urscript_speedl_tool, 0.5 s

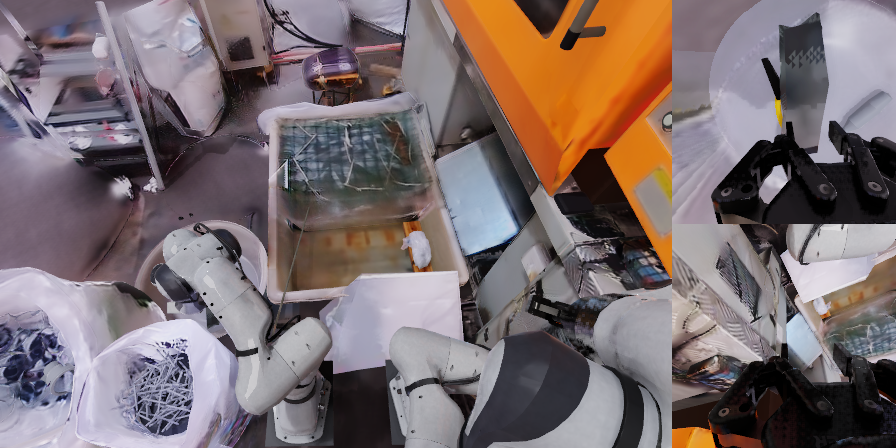R 338 556 187, 20 89 42, -91 1 41, 56. L -586 1402 580, 12 97 19, -99 12 3, 46. Camera 1520, -2 83 55, 100 3 0

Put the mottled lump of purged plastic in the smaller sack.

speedl(in_tool([0.000, 0.000, 0.000, 0.00, 0.00, 0.00]), a=5) # right
rq_move(88) # right
speedl(in_tool([-0.001, -0.001, 0.099, -0.07, -0.01, 0.06]), a=5) # left
rq_move(0) # left
